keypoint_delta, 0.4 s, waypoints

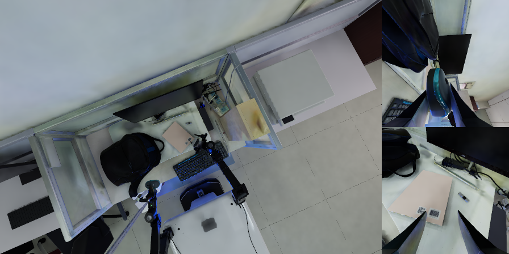R 21 1198 23, -75 45 48, 46 -16 87, 62. L -272 1119 -299, -9 0 100, -1 -100 0, 36. Camera 1339, 0 100 9, 100 0 0

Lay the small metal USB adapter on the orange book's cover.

R501537623488487477491512488 L500500500501521500500478500
